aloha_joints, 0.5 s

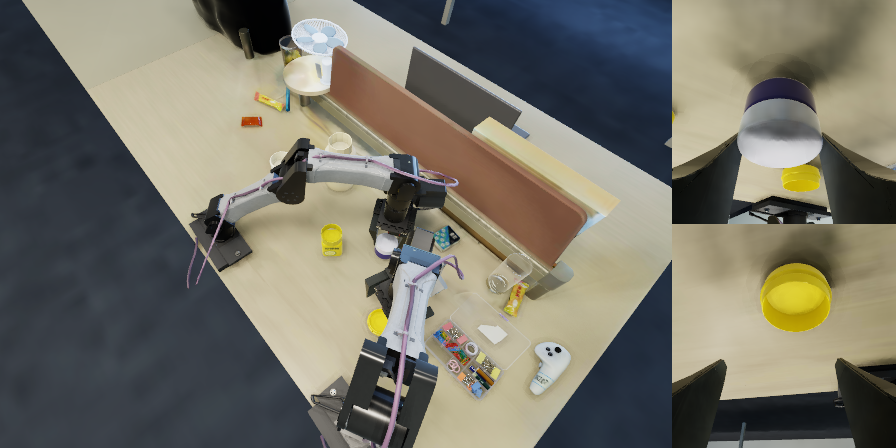R joints 31 91 64 -63 -2 43, 194 -157 90, -1 4 -100, -21 -98 -3, 86. L joints -40 145 137 -83 2 -76, 339 -23 64, -3 -1 -100, 59 -81 -1, 60. Camera -23 -273 877, 30 41 -86, 79 -61 -1
[-0.695, 2.525, 2.394, -1.455, 0.028, -1.321, 0.69, 0.547, 1.581, 1.113, -1.094, -0.038, 0.754, 0.99]

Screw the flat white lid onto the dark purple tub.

[-0.704, 2.511, 2.304, -1.384, 0.005, -1.332, 0.21, 0.522, 1.601, 1.080, -1.075, 0.001, 0.750, 1.00]
